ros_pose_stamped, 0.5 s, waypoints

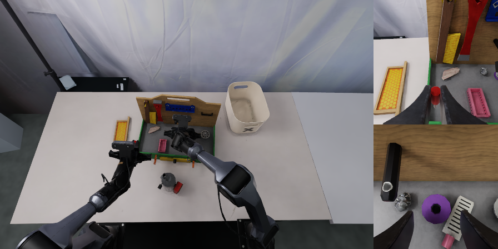R 435 -10 103, 57 -5 -82, -10 -99 -1, 53. L 338 192 190, 89 -8 -45, -10 -100 -1, 10. Camera -7 -1 988, 48 -3 -88, -2 -100 2
right_pose: {position: {x: 0.4353, y: -0.0101, z: 0.1029}, orientation: {x: 0.952, y: -0.050, z: 0.303, w: 0.013}}
right_gripper: {position: 0.0531}
left_pose: {position: {x: 0.3384, y: 0.1918, z: 0.1904}, orientation: {x: 0.851, y: -0.045, z: 0.523, w: 0.021}}
left_gripper: {position: 0.0101}

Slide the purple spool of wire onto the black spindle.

right_pose: {position: {x: 0.4535, y: -0.0112, z: 0.0731}, orientation: {x: 0.953, y: -0.043, z: 0.301, w: 0.016}}
right_gripper: {position: 0.0537}
left_pose: {position: {x: 0.3385, y: 0.1920, z: 0.1906}, orientation: {x: 0.851, y: -0.045, z: 0.523, w: 0.021}}
left_gripper: {position: 0.0000}
